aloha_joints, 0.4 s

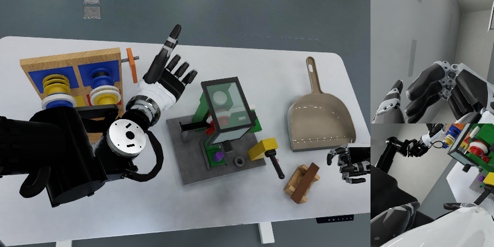R joints 51 -67 1 74 -7 50 -13, 280 -263 225, -6 100 0, 53 3 -85, 38, tips -34 95 198, -37 156 216, -44 110 161, -64 116 153, -85 122 146. L joints -92 30 35 -101 -91 -22 -38, 504 111 352, 84 -22 50, 48 -13 -87, 95, tips 36 81 189, 37 203 197, 46 120 151, 68 124 144, 89 128 137. Camera 146 195 762, 39 -19 -90, -7 -98 18
[-1.607, 0.532, 0.605, -1.766, -1.597, -0.377, -0.655, 1.00, 0.036, 0.081, 0.189, 0.037, 0.203, 0.197, 0.046, 0.120, 0.151, 0.068, 0.124, 0.144, 0.089, 0.128, 0.137, 0.889, -1.173, 0.024, 1.297, -0.121, 0.876, -0.223, 0.40, -0.034, 0.095, 0.198, -0.037, 0.156, 0.216, -0.044, 0.110, 0.161, -0.064, 0.116, 0.153, -0.085, 0.122, 0.146]

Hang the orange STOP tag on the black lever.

[-1.689, 0.451, 0.650, -1.813, -1.934, -0.411, -0.648, 1.00, 0.036, 0.081, 0.189, 0.037, 0.203, 0.197, 0.046, 0.120, 0.151, 0.068, 0.124, 0.144, 0.089, 0.128, 0.137, 0.889, -1.173, 0.024, 1.297, -0.121, 0.876, -0.223, 0.38, -0.034, 0.095, 0.198, -0.037, 0.156, 0.216, -0.044, 0.110, 0.161, -0.064, 0.116, 0.153, -0.085, 0.122, 0.146]
